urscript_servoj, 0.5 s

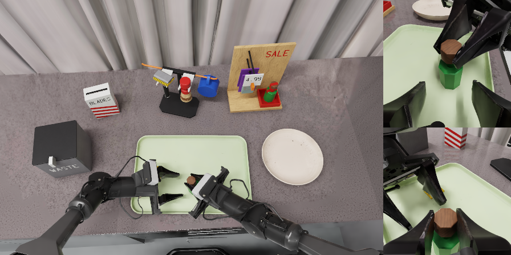R joints 54 72 -33 10 -10 -11, 234 0 88, 57 70 -43, 79 -62 3, 25. L joints -13 82 -38 99 -56 -59, 229 48 57, 12 -87 -47, -99 -14 2, 57. Camera 17 -8 848, 46 0 -89, -3 -100 -2
servoj([0.9480, 1.2574, -0.5835, 0.1659, -0.1796, -0.1900]) # right
rq_move(191) # right
servoj([-0.2244, 1.4329, -0.6580, 1.7267, -0.9842, -1.0214]) # left
rq_move(110) # left

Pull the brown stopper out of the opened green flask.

servoj([0.9447, 1.2577, -0.5324, 0.1207, -0.2643, -0.1214]) # right
rq_move(217) # right
rq_move(108) # left
